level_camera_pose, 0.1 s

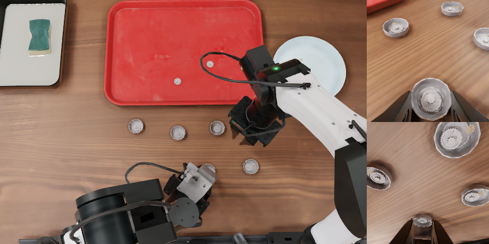R 125 845 227, -27 94 -20, 74 7 -66, 18. L 49 901 153, 56 47 69, 77 1 -63, 35. Camera 913, 0 95 30, 100 0 0
R531711307473594480574507434018 L512725288556547569577501437035

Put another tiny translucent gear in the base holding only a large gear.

R540709317479597488577509436017 L512725288556547569577501437030
